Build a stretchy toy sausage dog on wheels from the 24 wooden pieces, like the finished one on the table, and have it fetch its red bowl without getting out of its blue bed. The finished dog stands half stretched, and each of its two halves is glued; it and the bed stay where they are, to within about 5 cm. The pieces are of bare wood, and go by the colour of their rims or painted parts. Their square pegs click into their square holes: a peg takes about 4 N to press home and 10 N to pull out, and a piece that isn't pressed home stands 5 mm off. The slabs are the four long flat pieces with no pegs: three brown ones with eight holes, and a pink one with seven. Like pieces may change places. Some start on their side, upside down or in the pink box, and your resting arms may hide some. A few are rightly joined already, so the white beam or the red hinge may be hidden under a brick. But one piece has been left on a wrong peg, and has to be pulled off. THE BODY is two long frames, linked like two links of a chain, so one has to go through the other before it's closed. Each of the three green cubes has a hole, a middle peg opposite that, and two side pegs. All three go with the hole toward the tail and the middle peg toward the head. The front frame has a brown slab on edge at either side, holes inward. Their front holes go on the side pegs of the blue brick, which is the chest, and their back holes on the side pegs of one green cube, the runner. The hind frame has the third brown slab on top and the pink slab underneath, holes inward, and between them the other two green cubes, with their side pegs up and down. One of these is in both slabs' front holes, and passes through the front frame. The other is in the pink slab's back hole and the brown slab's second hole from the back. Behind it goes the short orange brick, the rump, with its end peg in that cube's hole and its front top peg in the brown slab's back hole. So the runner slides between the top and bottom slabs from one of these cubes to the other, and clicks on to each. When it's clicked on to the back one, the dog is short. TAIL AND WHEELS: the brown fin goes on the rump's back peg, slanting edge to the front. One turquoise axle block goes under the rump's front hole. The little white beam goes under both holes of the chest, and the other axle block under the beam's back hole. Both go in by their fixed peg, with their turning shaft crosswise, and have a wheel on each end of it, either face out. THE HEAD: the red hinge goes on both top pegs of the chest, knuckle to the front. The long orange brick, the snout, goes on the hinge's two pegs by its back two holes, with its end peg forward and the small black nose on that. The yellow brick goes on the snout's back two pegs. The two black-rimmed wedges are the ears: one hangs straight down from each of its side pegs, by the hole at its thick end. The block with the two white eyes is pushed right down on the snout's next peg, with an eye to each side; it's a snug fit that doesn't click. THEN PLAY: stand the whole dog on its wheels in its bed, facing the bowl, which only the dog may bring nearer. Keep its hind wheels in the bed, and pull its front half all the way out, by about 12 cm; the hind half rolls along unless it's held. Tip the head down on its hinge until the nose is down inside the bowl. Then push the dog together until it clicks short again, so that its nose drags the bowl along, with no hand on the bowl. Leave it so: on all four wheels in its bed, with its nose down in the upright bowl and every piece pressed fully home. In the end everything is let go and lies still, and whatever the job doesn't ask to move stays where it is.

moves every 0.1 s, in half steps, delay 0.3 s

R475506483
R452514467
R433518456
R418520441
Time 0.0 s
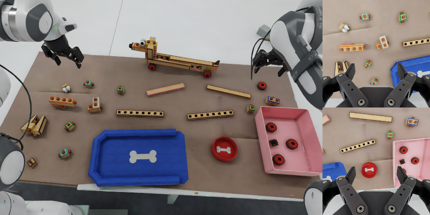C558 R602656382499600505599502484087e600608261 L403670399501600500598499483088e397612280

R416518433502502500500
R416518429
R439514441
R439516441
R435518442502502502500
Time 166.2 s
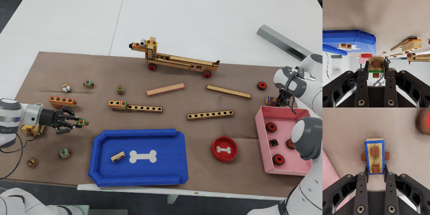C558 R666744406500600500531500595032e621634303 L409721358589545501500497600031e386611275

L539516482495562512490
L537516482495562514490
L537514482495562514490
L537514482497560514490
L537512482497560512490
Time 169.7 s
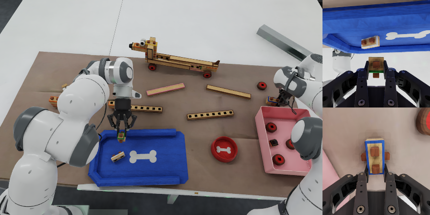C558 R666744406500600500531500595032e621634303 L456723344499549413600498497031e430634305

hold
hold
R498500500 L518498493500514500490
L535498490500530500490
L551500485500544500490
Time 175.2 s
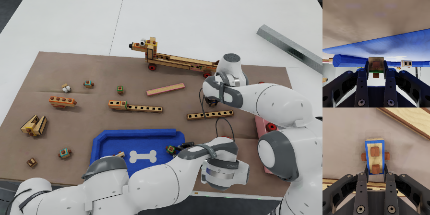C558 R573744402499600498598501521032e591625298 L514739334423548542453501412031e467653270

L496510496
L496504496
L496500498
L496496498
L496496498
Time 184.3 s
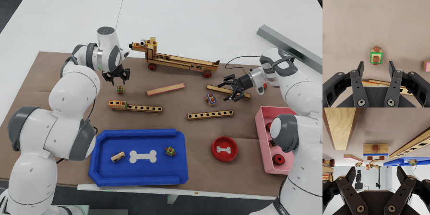C558 R580730410415550482520499402087e616648316 L442728423499600500599501513055e427634307

hold
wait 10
R486520497 L500526498
R474536494 L500546498
R465546492 L500558500
R468536494 L502552506
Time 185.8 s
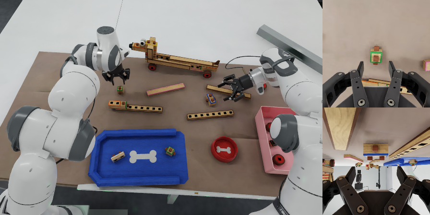C558 R580730410415550482520499402087e616648316 L442728423499600499599501513055e427633307

R470530498 L505550510
R474526502 L505546514
R478524501 L505544516
R478522503 L505542516
R482520503 L503536516
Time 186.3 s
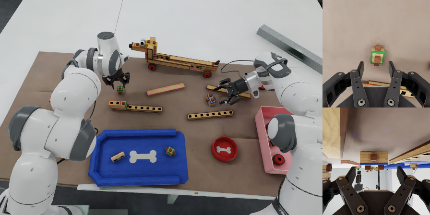C558 R576736409416551482521499402087e614648317 L442734421500600498599501514055e427634308

R482518505 L503532516
R482518505 L503532516
R482518505 L503532518
R482520505 L503534518
R484516507 L503528518
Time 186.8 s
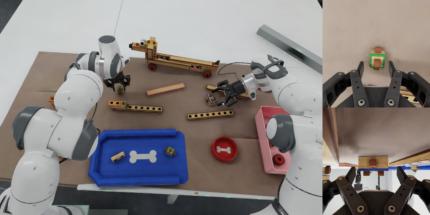C558 R573740408416551482521499402087e613648317 L442739420500600498599501514055e428635308

R488510507 L503524518
R490506509 L503520516
R492504508 L503516516
R492504508500500502492 L503516516504500500492
R492504508500500502492 L503514514502500500492
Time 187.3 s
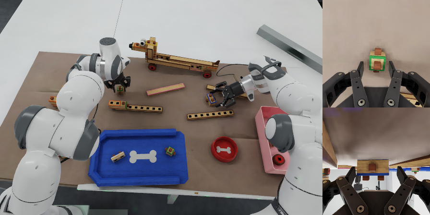C558 R571742407416551482521499402087e612649317 L442741421499600498599501514055e429636309

R492504508500500502492 L501512512502500500492
R494504508 L500506508
R498502508 L500500508
R500500508 L500496506
R502498506 L502494504
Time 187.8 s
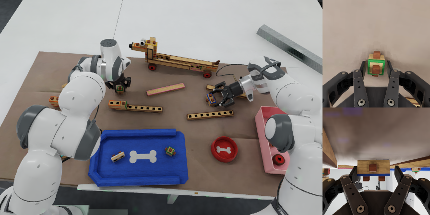C558 R571742407416550482520499402079e612649317 L443743422499600499599501514047e430637310

R502498504 L502496502
hold
hold
R502498498500498500460 L500500498498500500460
R502498496500498500460 L500500498498500500460
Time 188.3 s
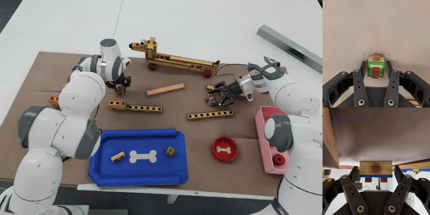C558 R570743409415550482520500402079e612650318 L443743423500600500599500513047e429637310

R502498496500498500460 L500500498498500500460
R502500496498500500460 L500500498498500500468
R502500496500500500460 L500500498500500500468
R502500496500500500460 L500500500500500500468
hold
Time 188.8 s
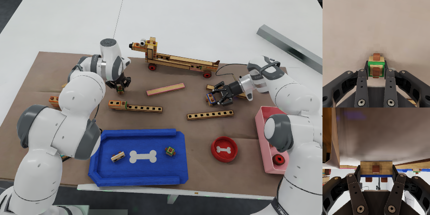C558 R570742409415550482520500402064e612650318 L443743423500600500599500513032e429638310

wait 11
R500470498 L500472500
R500442498 L500442500
R502434496506494496490 L503416490500494500490
R506434496512490491490 L505396480500488500490
R508446494517484487490 L506386468500482502490
R511464487521480485490 L513392449500476502490
R511478483523478483490 L516402435500472504490
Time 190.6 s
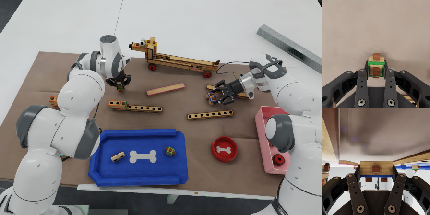C558 R570737409415550482522502402064e612648317 L444738424501600500599499513032e429637309

R513486481525476483490 L518412425498470506490
R515490481525476481490 L521436409498470506490
R517492483527478478490 L524454398498470506490
R519494485527478478490 L526470388498470506490
R515496487519486481490 L513482409500478506490
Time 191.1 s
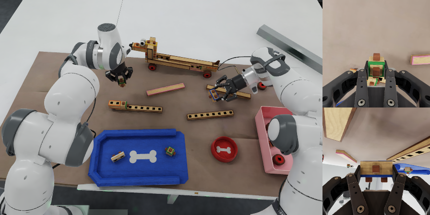C558 R572731408419556480532512406064e611644314 L449721419503600500597497524032e427630303

R517496487519486481490 L513490409500478504490
R521498485521484481490 L515494409502478504490
R525498485525480481490 L520498401502474504490
R521496487519486483490 L513498419504480502490
R521494487519486481490 L517496415504480502490
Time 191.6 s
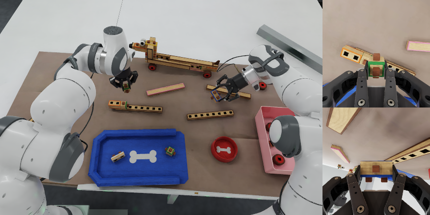C558 R574729406426564479544522413064e610639311 L456715406501600498593500537032e425623293

R523494485523484481490 L517496411504480502490
R525494485525480479490 L522496401504476502490
R521494487519486481490 L515496419504482502490
R523494485521486481490 L519496415504482500490
R525494485523484481490 L519496413504480500490
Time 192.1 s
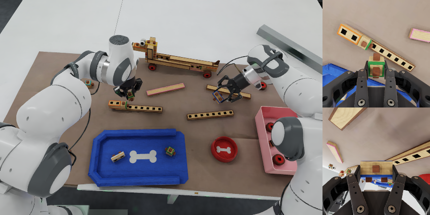C558 R576729404432571480554530421064e608635308 L462715393500600498588501547032e421618286

R529496482525482481490 L524498402504478500490
R525494487519486483490 L519496419504482500490
R527494484521486483490 L523496415504482500490
R529494486523484481490 L525496412504480500490
R531494484525482481490 L531496404504478500490
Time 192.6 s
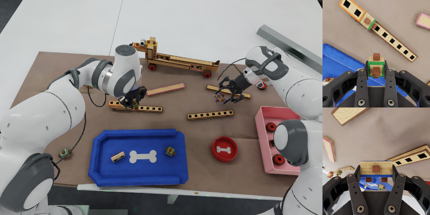C558 R579728401440578483565536433064e606630303 L469715379500600498581502558032e415614279

R525492487519486483490 L522496423506484500490
R525490485521486483490 L521496419506484500490
R527492484523484481490 L521498417506480500490
R531492484525482481490 L527498404506478500490
R525492485519486483490 L520498423506482498490
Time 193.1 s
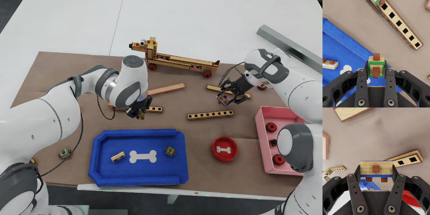C558 R582728399446583488573540445064e605626298 L477715366499600497575502566032e410612275

R525490485521486483490 L520508423506482498490
R529490486523484483490 L519518421506480498490
R531490486527482480490 L523528413506476500490
R525488489521488483490 L516522429506482500490
R525486487521486483490 L512536437508482500490
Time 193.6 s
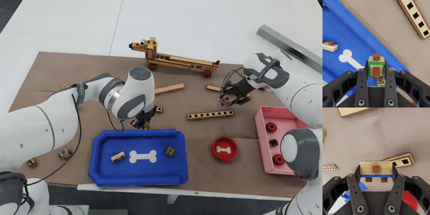C558 R585728397452588493581541458064e604622293 L483716354500600497567503574032e406611272

R525486487523484483490 L507550446508480500490
R529486486525482483490 L507566444508476500490
R533488482531478480490 L507582448506476500490
R533486480533476478490 L507588453506478502490
R527486482529480480490 L504572468504484502490
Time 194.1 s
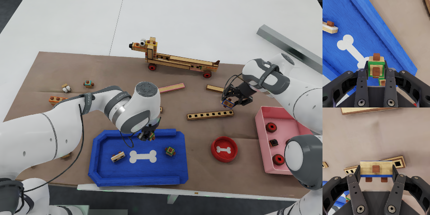C558 R588729395459591500587540472064e603618287 L489723343500600497558502582032e407611271

R525486481531478480490 L503564478504488502490
R525486483533476480490 L503556486502492500490
R521486487527482482490 L503542488502494498490
R519496487525484485490 L503536488502494498490
R516500491523484485490 L501532486
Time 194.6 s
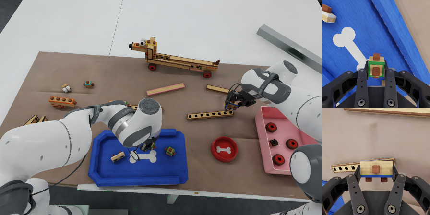C558 R592729392465593510593536489064e602614281 L489735338499600499550502586032e410611271

R512502495521488489490 L501524486
R506502500514494493490 L501518486
R500500504510498497490 L501510486
R496498508508500500490 L501506486
R495498512508502500490 L501506484
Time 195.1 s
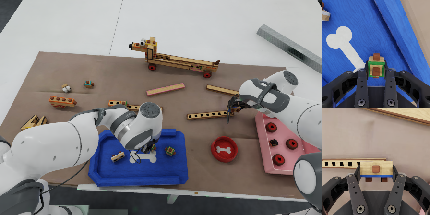C558 R596732390472594519596527506064e601612275 L490741338499600499548502587032e415612272

R495500514506504502490 L503506484
R493504514506504502490 L501504486
R493500516506504502490 L501502488
R495496518506504502490 L500498492
R493494520506504502490 L500496494
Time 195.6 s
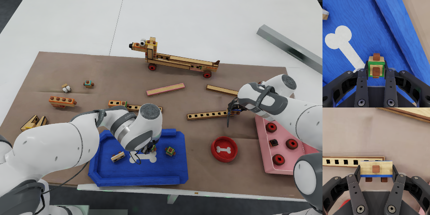C558 R597735388474594520596525509064e601612275 L490742338499600499548501587032e415612272

R493492522506504504490 L498496494
R493492522506504504490 L498496494
R495492522506504502490 L498496496
R497494518 L498496498
R497496514 L498496500
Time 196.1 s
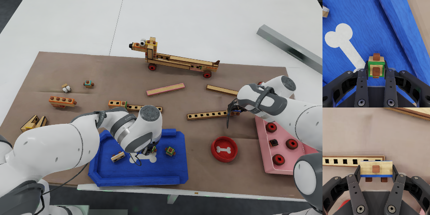C558 R597736387474594521596525509064e601612275 L490743337500600500548500588032e415612272

R499498510 L498496502
R502498508 L498496502
R504500506
R504500506
R500500504
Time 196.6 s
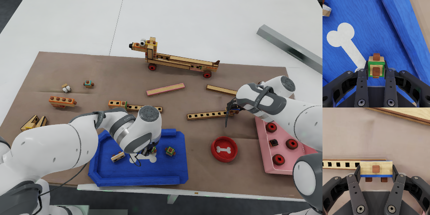C558 R596735389474594523596525509064e601612275 L490742336500600499548500588032e414612272

hold
hold
hold
hold
hold
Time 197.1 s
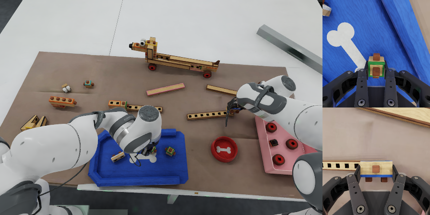C558 R596735390474594524596525508064e601612276 L490742336500600499548500588032e414612272

hold
hold
hold
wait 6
R502504498
R502508498498500500490
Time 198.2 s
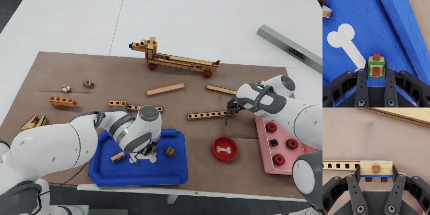C558 R596735390474594523596525508064e601612276 L490742336500600499548501588032e414612272

R502512498
R502514498
R502516500
R502516502
R502514502
R502514504
R502512504
R502514504
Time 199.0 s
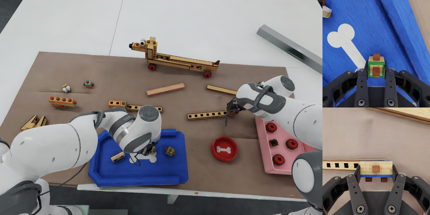C558 R596736389473594522596526508064e601613277 L490742336500600500548501588032e414612272

R502514504
R502514504
R502514504
R502514504
R502514504
R502514504
R502514502
R502514502
R502514502
R502510502
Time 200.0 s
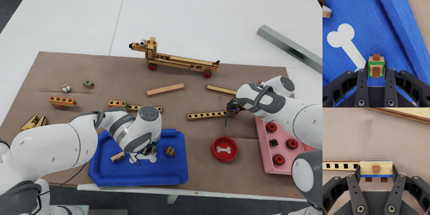C558 R596736390473594522596526507064e601613277 L490742336500600500548500588032e414612272

R502504502
R508506502
R516506503
R522506503
R530506504
R528504502
R522506507
R515506511
R509506514
R509506518
R511504513
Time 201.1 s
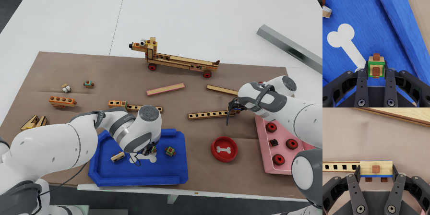C558 R599737391473594523596526506064e601613278 L490742336500600500548500588032e414612272

R513504509
R510504503
R510504501
R510504499
R510504499
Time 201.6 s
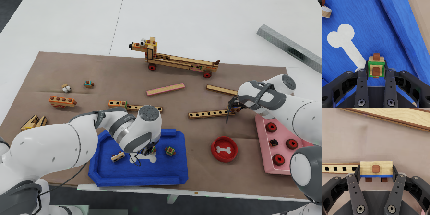C558 R599737393473594523596526506064e601614280 L490742336500600500548500588032e414612272

R510504499
R508504500
R506504498
R504504498
R504504498
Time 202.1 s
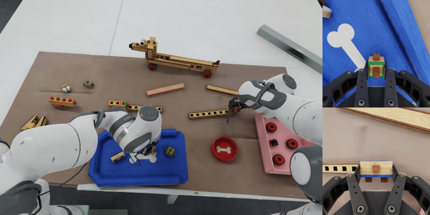C558 R600737393473594523596526507064e602614280 L490742336500600500548500588032e414612272

R502504498508498492490
R500502500515498485490
R498504498523500481490
R493504488527500476490
R489506479525500477490
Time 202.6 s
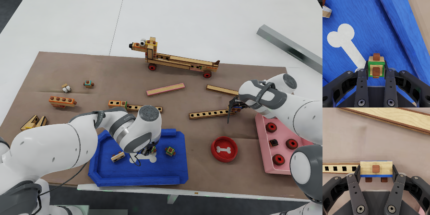C558 R600737394473594523596526508064e602614280 L490742336500600500548500588032e414612272

R488506471523500479490
R490506467519498483490
R490506467515498485490
R490506469513500487490
R490506469513500487490
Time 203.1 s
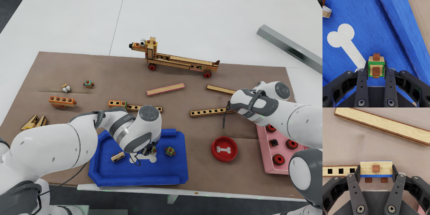C558 R600737397485591538599512511064e600614279 L490742336500600500548500588032e414612272

R490506469511500487490
R490506469511500489490
R490506469509500489490
R490508469510500491490
R490508471506500494490
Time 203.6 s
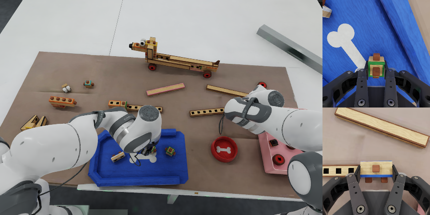C558 R600737396491588546599504512064e599613278 L490742336500600500548500588032e414612272

R492506472
R493506474
R493506474
R493506474
R493506474
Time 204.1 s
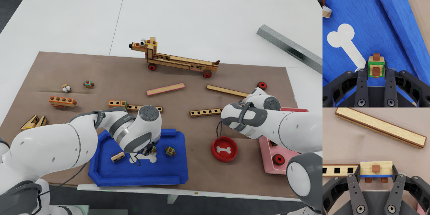C558 R600737395495586551599498512064e598613278 L490742336500600500548500588032e414612272

R493506476
R493504476
R493504476
R495508482500500498490
R497514490
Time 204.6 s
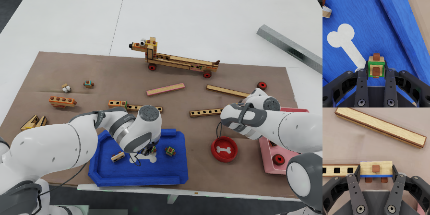C558 R600737395496585552599497512064e598613278 L490742336500600500548500588032e414612272

R498514492502500496490
R497522488
R497528484502500494490
R497532482
R497540478494498498490
R497546476490498501490
R497550474486498503490
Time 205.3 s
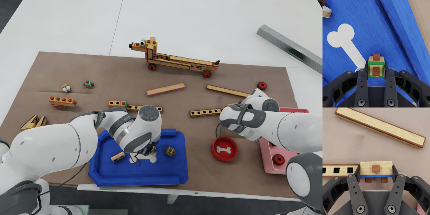C558 R600737395497585553599496512064e598613278 L490742336500600500548500588032e414612272

R497556474480498507490
R498560472475498509490
R500500500500500500490
R500500500500500500490
hold
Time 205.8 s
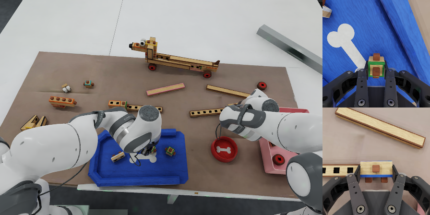C558 R600737395497585553599496512064e598613278 L490742336500600500548500588032e414612272

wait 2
R498508494498500500490
R498516492494500502490
R497522488490500505490
R497526488488500505490
R497532484490500503490
R497538478492500500490
R497538478492500500490
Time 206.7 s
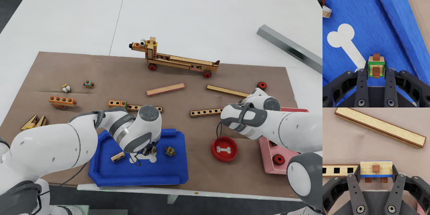C558 R600738395496585552599498512064e598613278 L490742336500600500548500588032e414612272

R497544476488500503490
R497550474484500505490
R496554472480500507490
R496558472477500509490
R496562468480500507490
R500500500500500500490
R500500500500500500490
hold
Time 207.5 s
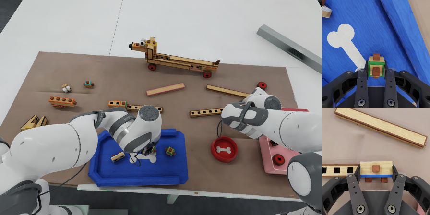C558 R600738395495586551599499512064e598613278 L490742336500600500548500588032e414612272

hold
R500506496502500502490
R499514490506500502490
R499520486508500504490
R499526482508500504490
R497530480504500496490
R495536480497498490490
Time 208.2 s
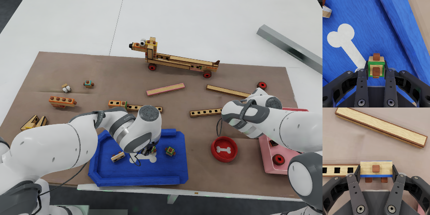C558 R600738395494585552599500512064e599613278 L490742336500600500548500588032e414612272

R493540478495498484490
R491544478489498487490
R493544478483498489490
R489546479478498493490
R491546475472500498490
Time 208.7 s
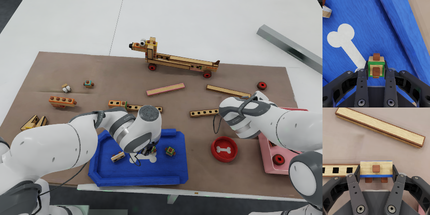C558 R600738395497583556599495512064e599614280 L490742336500600500548500588032e414612272

R500500500500500500490
hold
R500498498
R500496498
R500494498
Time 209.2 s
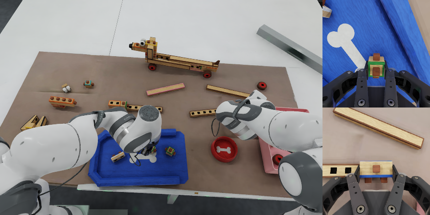C558 R600738395500583555599492512064e594614280 L490742336500600500548500588032e414612272

R500494498
R500494498500500500517 L500500500500500500526
R500494498500500500517 L500500500500500500526
R499472488500500500517 L500482500500500500526
R499446480500500500514 L500464500500500500520
R487434485498500506500 L500434500500500500507
R477430479495502510500 L500438498
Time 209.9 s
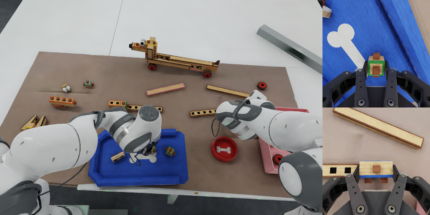C558 R600739395500583555599492512067e594614280 L490742336500600500548500588037e414612272

R478440469493504510500 L500450496
R484434465484506509500 L496440494
R490434467473508510500 L494428492
R489428475465508510500 L496414494
R487430491472506508500 L498424494
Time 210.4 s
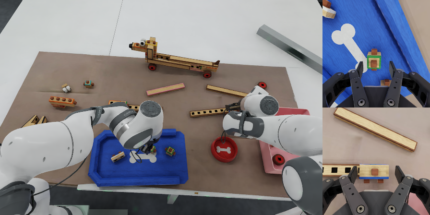C558 R602734396502585553598489514081e594612275 L490736337499600500548501588057e411611271

R486428505472504506500 L498446492
R488436509466506506500 L495472490
R491438511462506504500 L495488490
R489440519464506506500 L495492490
R487450525470506506500 L496494492
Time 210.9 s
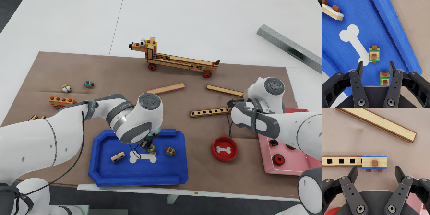C558 R602726391502594533599493513081e599610268 L490725338499600500548501588057e405610270

R487468525480502505500 L498494492
R487476525484502505500 L498492492
R489476521484502505500 L496494492
R489470519482502505500 L496494494
R491464521480502507500 L494496496
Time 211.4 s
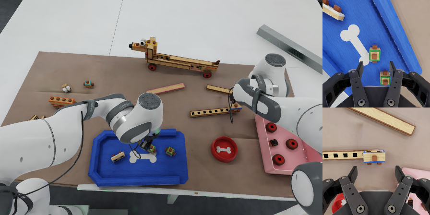C558 R602719391502599513599496511081e597611272 L490724337499600500548501588057e404610270

R491464521482502507500 L494500498
R491472521488502507500 L496502500
R491478519494500506500
R489482513498500508500
R488482509498500508500
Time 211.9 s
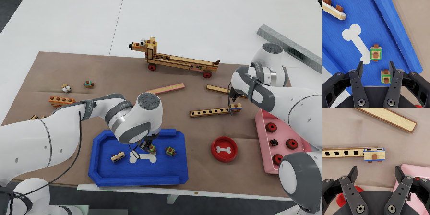C558 R602717392503600503599497510081e594613277 L490723336500600500548500588057e403610269

R488480507498500508500
R488478507500500508500
R490480507500500506500
R492488504
R494494500
